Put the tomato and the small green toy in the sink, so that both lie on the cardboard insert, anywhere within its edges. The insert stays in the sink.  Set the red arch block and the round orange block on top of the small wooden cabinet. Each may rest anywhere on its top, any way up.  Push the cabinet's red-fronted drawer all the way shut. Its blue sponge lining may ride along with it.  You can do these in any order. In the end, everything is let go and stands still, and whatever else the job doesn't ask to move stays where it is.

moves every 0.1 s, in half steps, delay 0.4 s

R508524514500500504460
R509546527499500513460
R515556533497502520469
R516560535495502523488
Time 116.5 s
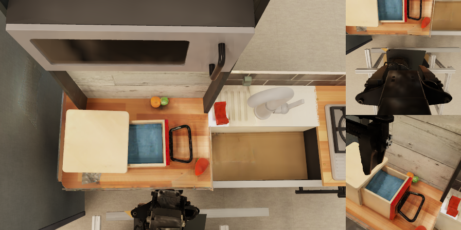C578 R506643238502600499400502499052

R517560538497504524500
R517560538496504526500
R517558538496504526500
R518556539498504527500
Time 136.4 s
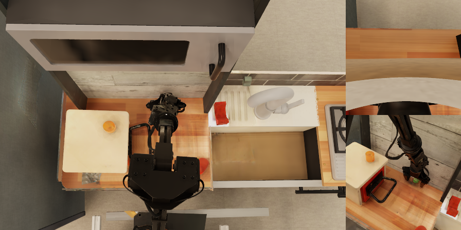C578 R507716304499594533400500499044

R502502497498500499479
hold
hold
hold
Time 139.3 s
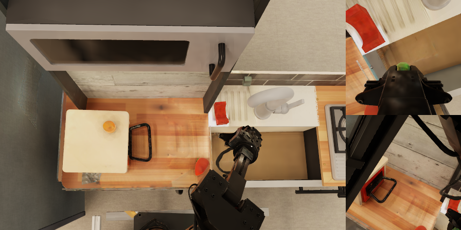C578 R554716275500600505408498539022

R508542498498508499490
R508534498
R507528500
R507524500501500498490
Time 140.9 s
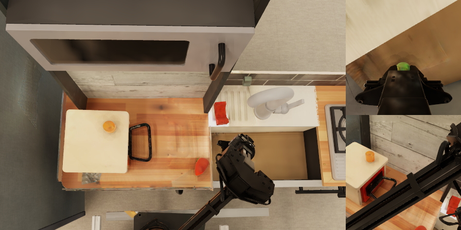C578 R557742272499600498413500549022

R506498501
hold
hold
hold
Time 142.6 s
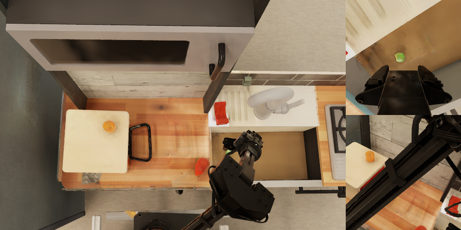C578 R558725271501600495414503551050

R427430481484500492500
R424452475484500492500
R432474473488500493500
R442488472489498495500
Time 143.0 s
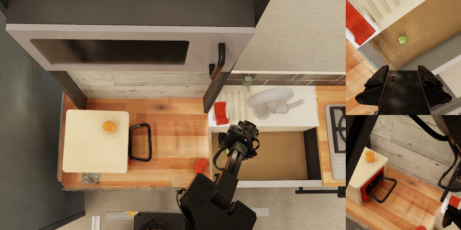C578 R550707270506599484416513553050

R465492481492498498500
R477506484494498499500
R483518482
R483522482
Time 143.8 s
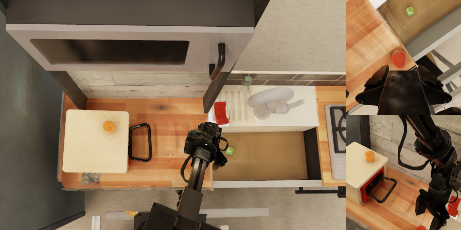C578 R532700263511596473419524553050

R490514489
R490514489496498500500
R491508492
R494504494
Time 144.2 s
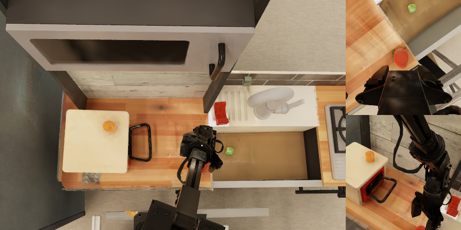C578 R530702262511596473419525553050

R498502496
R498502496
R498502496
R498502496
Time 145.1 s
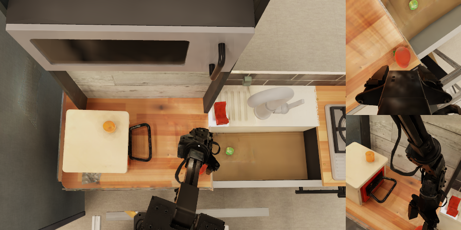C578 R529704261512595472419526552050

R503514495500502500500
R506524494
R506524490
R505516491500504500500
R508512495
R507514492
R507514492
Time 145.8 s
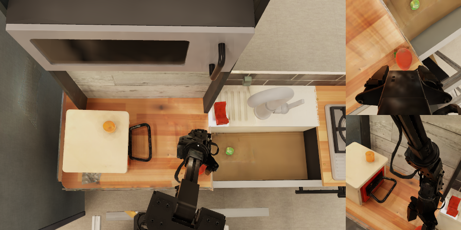C578 R529707260512595472418526551050

R504516493
R506514494
R504512493
R505504496
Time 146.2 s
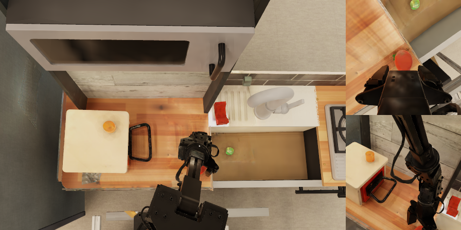C578 R530710259512595472419526552050

R504502498
hold
R504500498
hold
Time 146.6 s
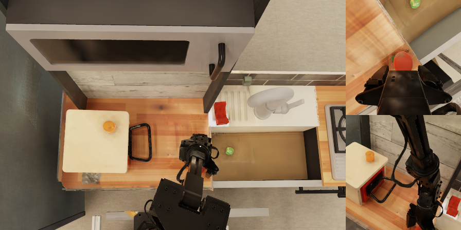C578 R530712259512595472419526552050

hold
R502500501500502500460
R500500500500502500460
R500500500500502500463
R500500500500500500473
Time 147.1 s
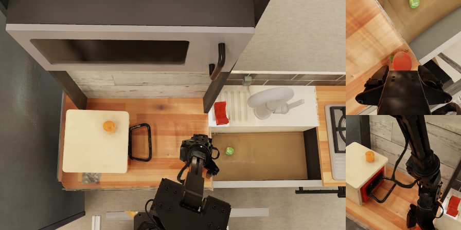C578 R530712258512595472419526553050

R500500500500500500474
R502500501500500500474
hold
hold
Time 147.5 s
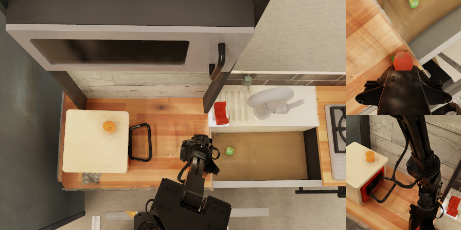C578 R531712258512595472419526553027

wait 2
R505476508
R511450516
R535448516502494501490
R555454522506488501490
R543470510502492501490
R548494510504488500490
R559514510505480503490
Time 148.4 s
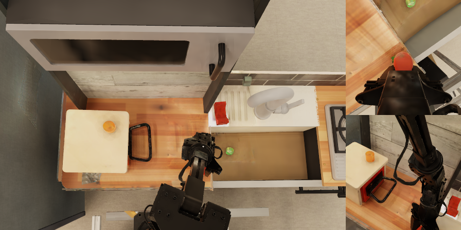C578 R533708259513595470418527551027

R565520509505482503490
R559534508503482502490
R553544509504478500490
R549548504503480502490
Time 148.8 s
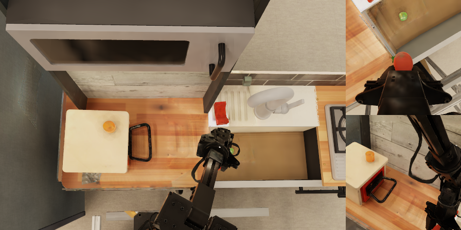C578 R542704261513596474413524544027

R545550504502480504490
R546554505503478502490
R543552503503478502490
R538554500503480502490
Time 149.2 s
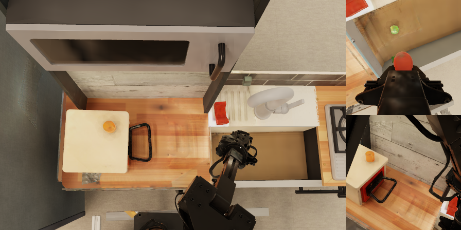C578 R554712262515597479408521532027

R537552501504484500490
R531546500502486501490
R524532503502488501490
R518526504502492501490
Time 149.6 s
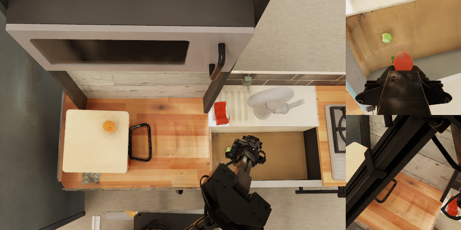C578 R563722263516597483403519518027

R512524503
R509522501
R508516502
R510512503503498499490
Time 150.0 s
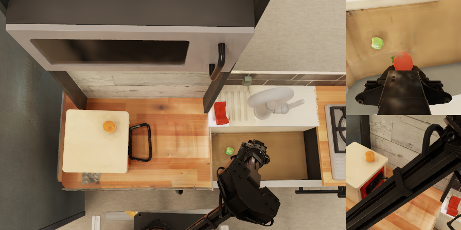C578 R568731262516598486402517509027

R508512502
R508512502501496498490
R506514501
R507508504
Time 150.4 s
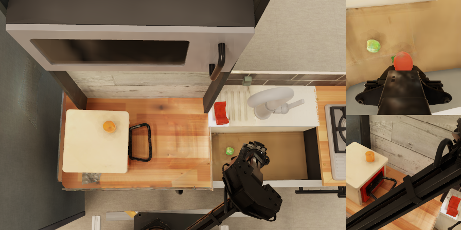C578 R569736262515598486402516508027

R505502503
R505498503
R505498503501498498523
R503498502501498498523
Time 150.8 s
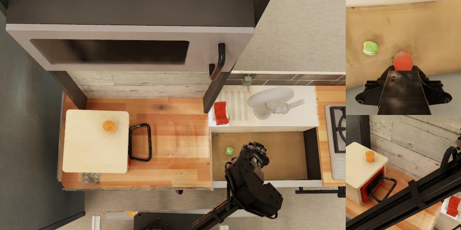C578 R570738262516598487402516506027

R502498504501500498519
R503498502
hold
hold
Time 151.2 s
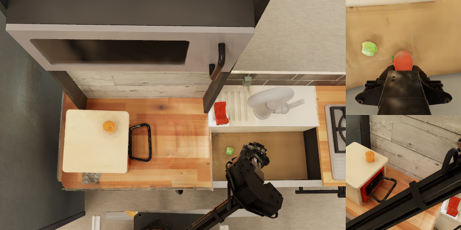C578 R570739262516598487402517506037

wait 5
R495472504505500503500
R487444506511500505500
R475416515522498506500
R465406523528496508500
R454408530530494509500
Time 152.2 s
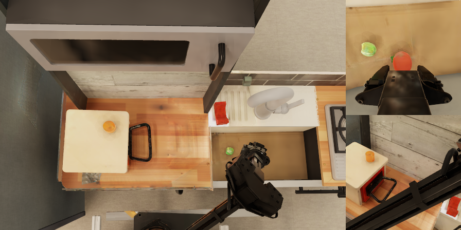C578 R570738262516598487402517505048

R447414538530490511500
R441420544532488513500
R438424549532490513500
R440444548526490511500
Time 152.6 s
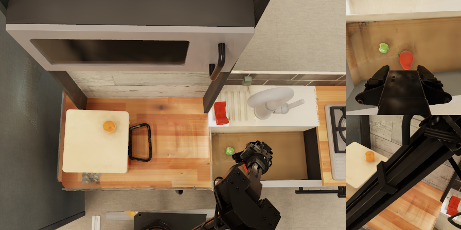C578 R566722267512599504401512505048

R448462548520490510500
R452476544517492510500
R467484527512494507500
R479502523507496504500
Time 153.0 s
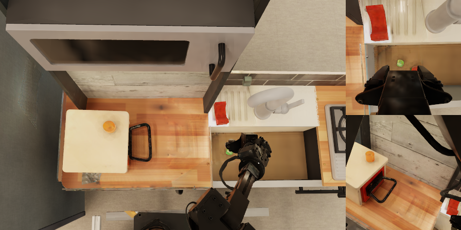C578 R557706276506596528400506501048

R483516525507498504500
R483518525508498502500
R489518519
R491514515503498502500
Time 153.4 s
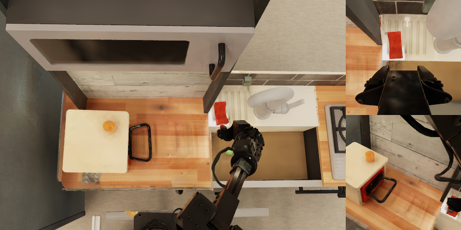C578 R551701284501592538400502498048

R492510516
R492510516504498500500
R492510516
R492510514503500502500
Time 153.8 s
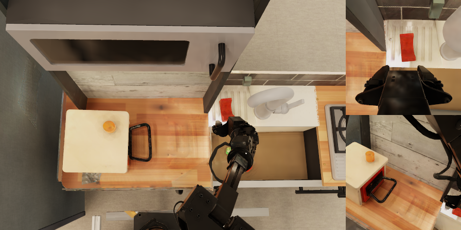C578 R548704288499591542400500496048

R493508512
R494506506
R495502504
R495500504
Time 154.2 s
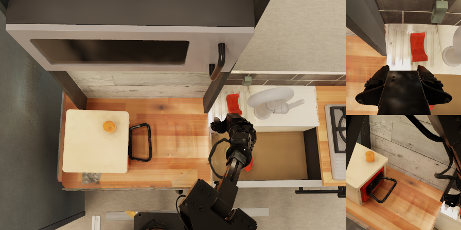C578 R548706290498590544400500496048

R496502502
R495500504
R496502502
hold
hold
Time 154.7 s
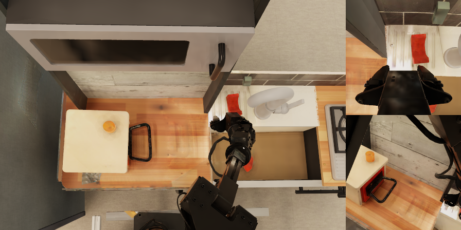C578 R547707291498590545400500496048

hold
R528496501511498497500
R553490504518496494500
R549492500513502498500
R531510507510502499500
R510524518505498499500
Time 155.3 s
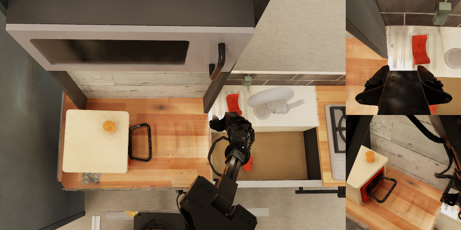C578 R547706292498589546400501494048

R505528519503500499500
R501518514
R500514512
R501514510
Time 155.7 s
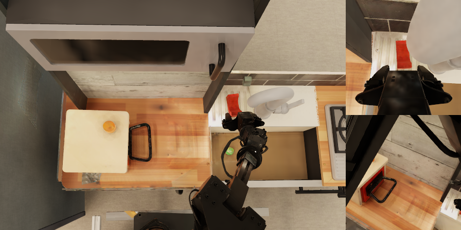C578 R556707293501584554400505494048

R498512511
R499512509
R499512509
R501510510
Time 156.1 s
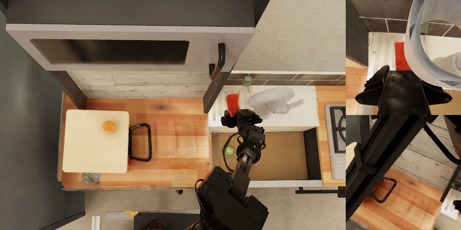C578 R556711296501584555400505494048

R500508507
R500506504
hold
hold
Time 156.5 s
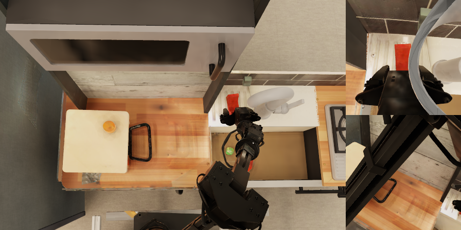C578 R556713298501584555400505494048

hold
hold
hold
R500498500500498500460
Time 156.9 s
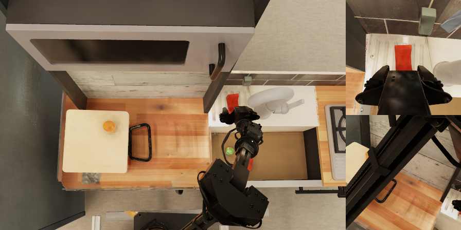C578 R556714299501584555400505494048

R500498500501498498460
R500500500500500500465
R499500497500500500470
R501500498500500500470
R498500499500500500470
hold
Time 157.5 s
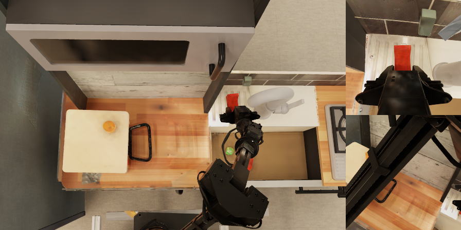C578 R556714299501583555400506493031

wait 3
R496478479499500502490
R495454457
R477438437501500503490
R466432425
R453446434
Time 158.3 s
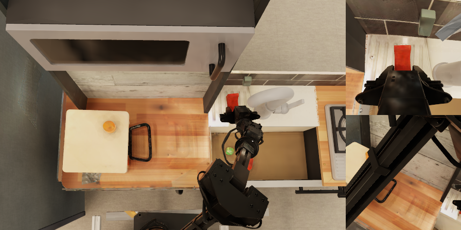C578 R555714299501583555400505493031

R447460452
R447462456500498500490
R443464463
R439464470
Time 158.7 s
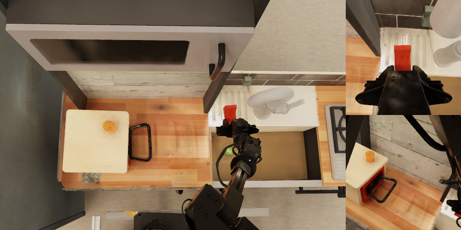C578 R550703287501584555400505495031

R438466474499498497490
R439466477499502497490
R435466479
R436466482501500498490
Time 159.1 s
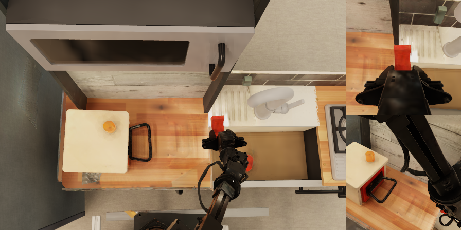C578 R539695279500583555400504494031

R436468487
R435470488501500498490
R435470488502502497490
R434472490
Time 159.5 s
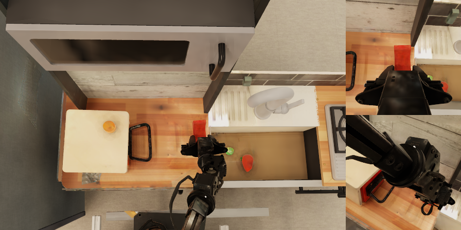C578 R527689275501584555400504497031

R432476489501498498490
R430478488498500499490
R432478489
R431476493499500497490
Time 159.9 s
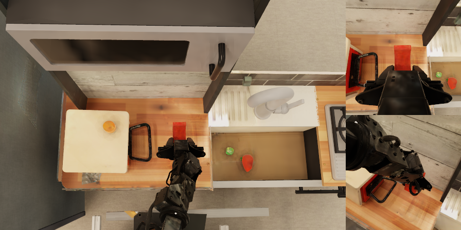C578 R514683273504584555400504500031

R434472497502502497490
R431476498502500497490
R428482499502502497490
R429486497
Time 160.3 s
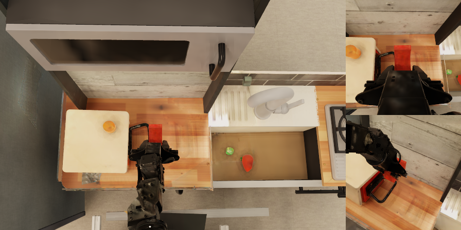C578 R500679270505584554400504503031

R428494499499502497490
R430496500
R430500500500502496490
R433512506502502497490
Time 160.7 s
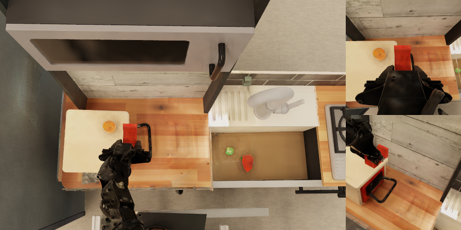C578 R485675270506583555400504506031

R437524511
R449528511501502498490
R463520508
R487524511
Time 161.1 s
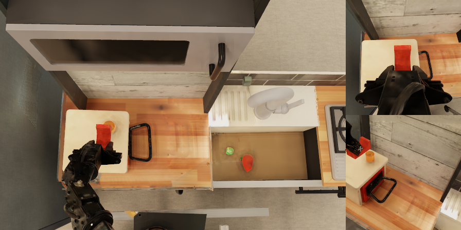C578 R471675270508584554400504508031

R499526513501502498490
R504526512
R507522511
R507516511
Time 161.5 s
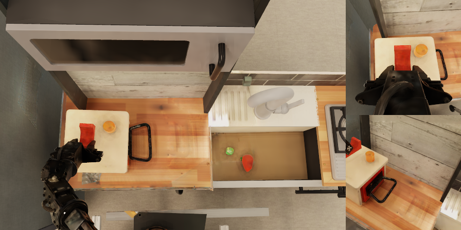C578 R462680271509584554401505509031

R508516510500504500490
R509516508
R509516508
R508516507
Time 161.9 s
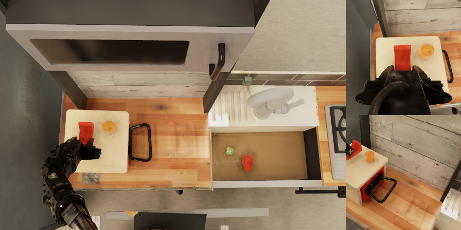C578 R461684273509583554401504509031

R508512507
R507506504
R508504502
R508504502499502497522
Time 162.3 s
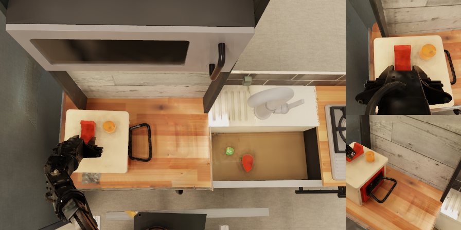C578 R461687274509584554401504510031

R508502502499502497521
R505502503501502498518
R505502503
hold
